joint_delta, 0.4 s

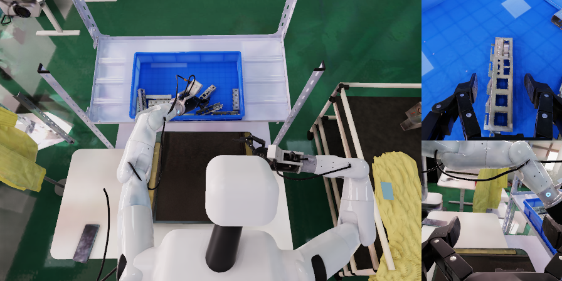R joints 63 -37 -17 76 -42 -84 9, 368 -39 548, 14 99 -9, 98 -13 16, 94. L joints -97 74 49 -34 105 44 -53, 760 67 344, 69 -43 -58, -59 -80 -10, 57. Camera 20 22 1414, 42 1 -91, 2 -100 0

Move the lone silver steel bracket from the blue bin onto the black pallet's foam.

L498513494529490496520443
